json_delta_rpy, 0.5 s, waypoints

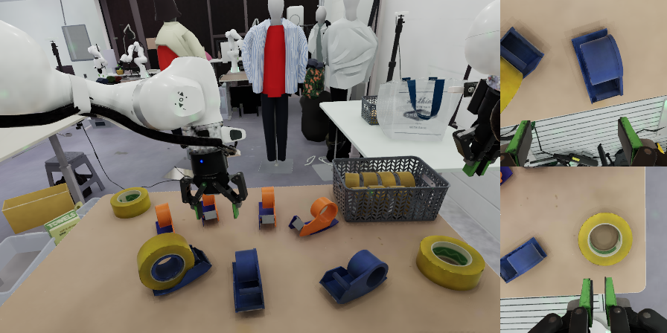R 406 -480 288, 18 0 -98, 1 -100 0, 11. L 417 55 183, -20 -7 -98, -14 -98 10, 78. Camera -93 -56 569, 89 5 -45, 2 -100 -7

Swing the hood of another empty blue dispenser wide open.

{"right": {"position": {"x": 0.2, "y": -6.0, "z": 0.2}, "rotation": {"roll": 0.2, "pitch": -0.5, "yaw": -0.8}, "grip": 0.14}, "left": {"position": {"x": 11.8, "y": -53.7, "z": -60.6}, "rotation": {"roll": 6.4, "pitch": 6.7, "yaw": 15.5}}}
